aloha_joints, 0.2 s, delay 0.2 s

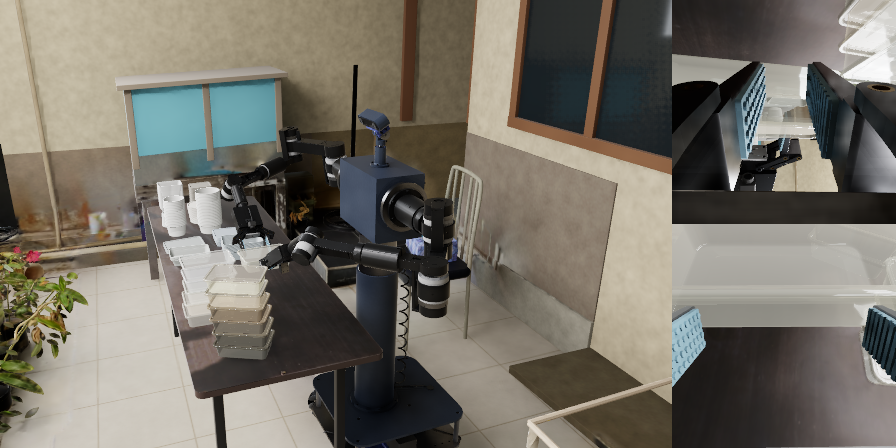R joints -8 27 -93 140 63 -80, 464 -121 181, -3 82 -57, 100 5 2, 84. L joints 3 34 -107 62 -40 40, 473 13 189, 21 -79 -58, 97 25 2, 24. Torso joints 135. Base. Camera 944 1793 1009, -35 -87 -34, -93 38 0
[0.055, 0.595, -1.862, 1.075, -0.701, 0.701, 0.29, -0.138, 0.471, -1.622, 2.446, 1.107, -1.403, 1.00, 0.135, 0.000, 0.000, 0.000]

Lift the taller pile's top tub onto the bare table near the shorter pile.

[0.305, 0.653, -1.807, 1.175, -0.558, 0.812, 0.30, -0.342, 0.506, -1.543, 2.438, 1.039, -1.603, 1.00, 0.135, 0.000, 0.000, 0.000]
